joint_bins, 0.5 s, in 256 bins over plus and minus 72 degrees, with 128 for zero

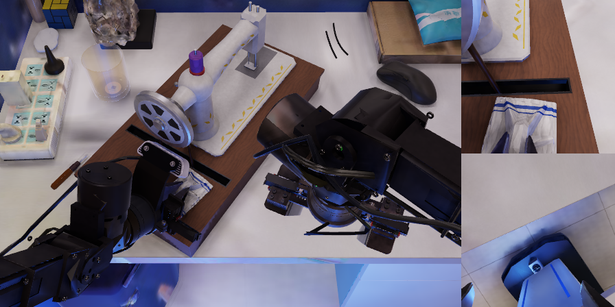R joints 33 89 86 -81 14 69, 262 -172 173, 18 -14 -97, -58 -82 1, 79. L joints -30 104 55 19 9 9, 401 11 78, 60 -61 -51, -71 -70 1, 13. Camera 0 0 745, 56 -10 -82, -18 -98 -1

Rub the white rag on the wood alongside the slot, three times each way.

128 128 128 128 128 128 230 128 128 129 131 131 129 88
